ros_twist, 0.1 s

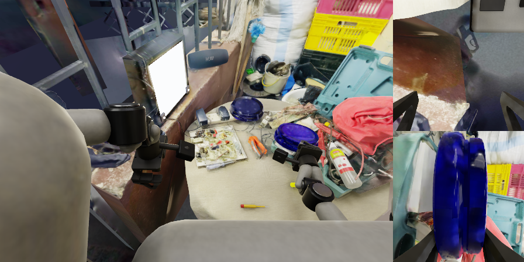R 525 -330 111, 92 -26 -30, 29 -7 95, 44. L 343 181 236, -2 0 -100, -100 0 2, 89. Base. Camera 62 61 697, 68 1 -73, 1 -100 -1

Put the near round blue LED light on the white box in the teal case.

right_twist: {linear: {x: 0.010, y: 0.005, z: -0.008}, angular: {x: 0.00, y: -0.03, z: 0.02}}
right_gripper: {position: 0.000}
left_twist: {linear: {x: 0.000, y: 0.000, z: 0.000}, angular: {x: 0.00, y: 0.00, z: 0.00}}
left_gripper: {position: 0.089}
cmd_vel: {linear: {x: 0.000, y: 0.000}, angular: {z: 0.00}}
